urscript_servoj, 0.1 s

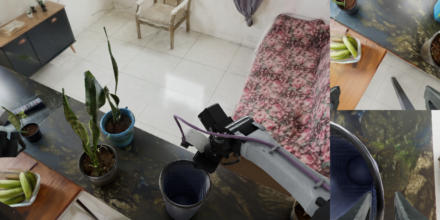R joints 33 91 83 -62 -12 -22, 283 -87 200, 17 35 -92, 84 -54 -5, 23. L joints 41 88 101 -82 18 36, 277 479 296, 46 -3 -89, 1 -100 4, 90. Camera -111 -2 894, 66 3 -75, 2 -100 -2
servoj([0.5681, 1.5961, 1.4423, -1.0756, -0.2092, -0.3844]) # right
rq_move(189) # right
servoj([0.7112, 1.5403, 1.7546, -1.4284, 0.3215, 0.6295]) # left
rq_move(0) # left

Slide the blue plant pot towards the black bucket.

servoj([0.5452, 1.6395, 1.5761, -1.1582, -0.3208, -0.3585]) # right
rq_move(136) # right
